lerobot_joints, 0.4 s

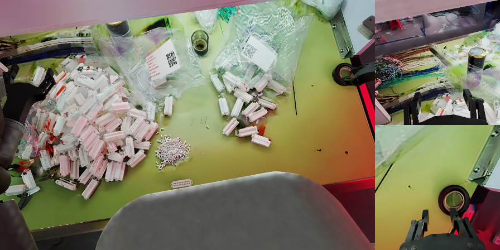R joints 1 48 6 -80 -10 44 66, 410 -470 71, 33 19 -92, 49 -87 -1, 38. L joints 17 17 -23 -112 -13 22 -32, 475 338 219, 94 -24 -24, -26 -97 -5, 72. Camera 117 33 889, 26 -4 -97, -15 -99 0
{"right_j1.pos": 1.2, "right_j2.pos": 48.2, "right_j3.pos": 6.2, "right_j4.pos": -79.5, "right_j5.pos": -9.6, "right_j6.pos": 44.2, "right_j7.pos": 65.5, "right_grip.pos": 52, "left_j1.pos": 17.2, "left_j2.pos": 17.2, "left_j3.pos": -22.9, "left_j4.pos": -112.1, "left_j5.pos": -12.8, "left_j6.pos": 22.1, "left_j7.pos": -31.5, "left_grip.pos": 100}

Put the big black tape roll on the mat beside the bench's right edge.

{"right_j1.pos": 4.4, "right_j2.pos": 50.5, "right_j3.pos": 1.2, "right_j4.pos": -75.7, "right_j5.pos": -8.4, "right_j6.pos": 43.0, "right_j7.pos": 65.0, "right_grip.pos": 52, "left_j1.pos": 17.2, "left_j2.pos": 17.2, "left_j3.pos": -22.9, "left_j4.pos": -112.1, "left_j5.pos": -12.8, "left_j6.pos": 22.1, "left_j7.pos": -31.5, "left_grip.pos": 100}
